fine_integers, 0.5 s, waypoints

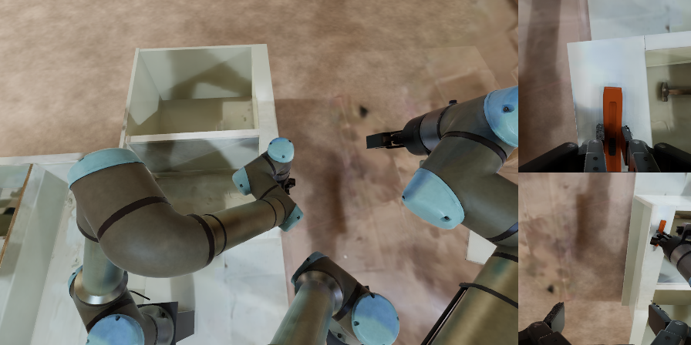R 374 -364 864, 44 2 -90, -1 100 1, 88. L 445 -129 433, 0 0 -100, 10 99 0, 20. Camera 62 -39 1402, 43 -3 -90, -8 -100 -1
37384,-36400,86359,-153,26841,227,8760,44549,-12866,43297,-1641,-31357,37,1955

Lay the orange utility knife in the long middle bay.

37385,-36401,86359,-153,26841,227,8760,44419,-7604,49424,-2061,-31306,-22,18
